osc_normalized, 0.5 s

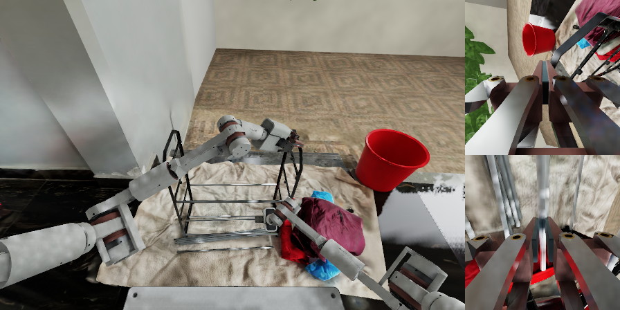R 628 -147 112, 49 -3 -87, 87 2 49, 8. L 654 -214 560, 40 -73 -55, -26 49 -83, 0. Base. Camera 113 1 1051, 71 0 -71, 0 -100 0

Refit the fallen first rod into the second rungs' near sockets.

[-0.035, 0.060, 0.081, -0.003, -0.046, -0.039, 1.00, -0.003, -0.005, 0.000, 0.000, 0.000, 0.000, 1.00, 0.000, 0.000, 0.000]
